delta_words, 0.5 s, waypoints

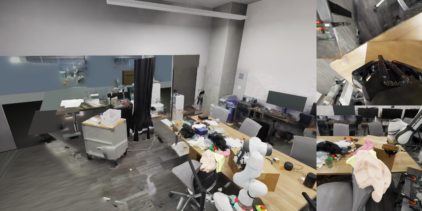R 991 1314 1401, 18 98 -2, 5 2 100, 0. Camera 1526, 0 33 94, 100 0 0

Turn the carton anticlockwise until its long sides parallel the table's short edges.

R right 36 up 3 near 16 ccw 4 open 1
